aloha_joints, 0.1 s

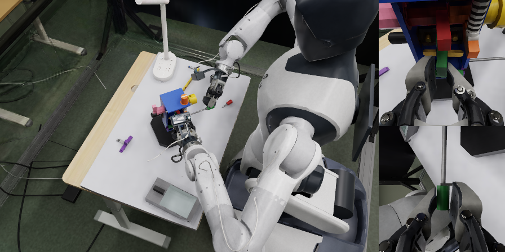R joints 14 -30 -47 -118 35 -12 19, 320 -54 128, 7 84 -53, 49 -49 -71, 16. L joints 64 -22 -24 -123 36 6 6, 395 101 183, 64 -73 -23, -75 -66 0, 12. Camera 110 743 1244, 19 -51 -84, -94 -35 0
[1.124, -0.383, -0.427, -2.145, 0.629, 0.101, 0.102, 0.10, 0.238, -0.528, -0.823, -2.057, 0.605, -0.213, 0.331, 0.13]

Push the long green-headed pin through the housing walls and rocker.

[1.128, -0.413, -0.425, -2.158, 0.633, 0.171, 0.078, 0.00, 0.238, -0.528, -0.823, -2.057, 0.605, -0.213, 0.331, 0.00]
